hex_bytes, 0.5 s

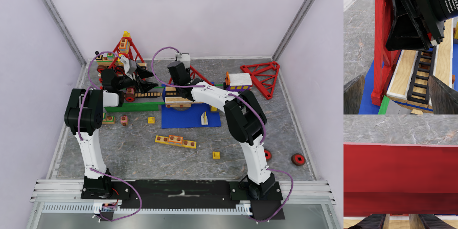R 22 741 617, -1 49 87, 100 1 0, 16. L -104 684 575, 97 -9 25, 25 1 -97, 60. Camera 850, -3 87 49, 100 3 0

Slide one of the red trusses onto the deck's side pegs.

7FC7FB7F88007F8800FEC8008008008008008004C6
